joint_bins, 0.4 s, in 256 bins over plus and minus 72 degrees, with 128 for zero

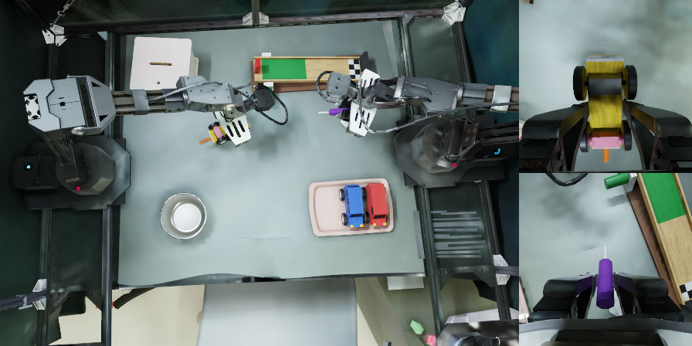R joints -20 -25 48 -2 43 2, 94 -199 125, 16 38 -91, 94 -34 3, 17. L joints 13 17 13 0 61 -10, 91 88 46, -1 2 -100, -93 -37 0, 36. Camera -213 25 1029, 18 -1 -98, -6 -100 0

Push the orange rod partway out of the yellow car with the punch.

119 145 104 131 173 127 0 129 128 128 128 128 88 0
